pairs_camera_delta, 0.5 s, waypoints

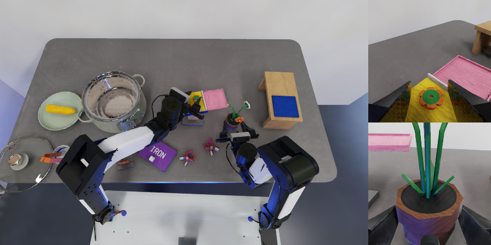R 203 0 869, -9 -82 57, 100 -9 3, 64. L 41 -102 806, 55 -57 61, 82 53 -24, 41. Camera 855, 0 -41 -91

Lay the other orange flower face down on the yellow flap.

R: position x=+0 y=+0 z=+0 grip=-19 | L: position x=-2 y=+18 z=-56 rotation rx=-13.2 ry=+5.0 rz=+4.6 grip=+1
